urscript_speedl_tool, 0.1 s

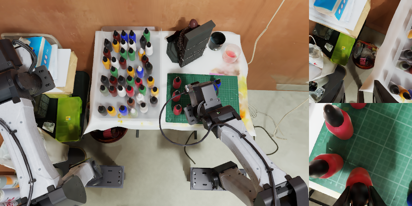R 140 816 242, -16 91 38, 93 2 36, 19. L -340 619 269, -19 88 44, 92 0 39, 31. Camera 897, 0 95 31, 100 0 0

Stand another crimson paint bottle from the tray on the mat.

speedl(in_tool([0.005, 0.000, -0.003, 0.00, 0.00, 0.00]), a=5) # right
rq_move(255) # right
speedl(in_tool([0.000, 0.000, 0.000, 0.00, 0.00, 0.00]), a=5) # left
rq_move(177) # left
